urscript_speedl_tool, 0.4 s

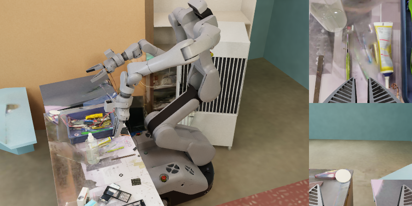R -411 1073 1876, -86 37 -35, -38 -1 93, 119. L -210 1167 1410, -25 96 -12, -37 2 93, 19. Base. Camera 1254, 0 56 83, 100 0 0

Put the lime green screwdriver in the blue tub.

speedl(in_tool([0.000, 0.000, 0.000, 0.00, 0.00, 0.00]), a=5) # right
rq_move(2) # right
speedl(in_tool([-0.014, -0.073, 0.034, -0.02, 0.04, -0.10]), a=5) # left
rq_move(212) # left
set_base([0.000, 0.000, 0.000])
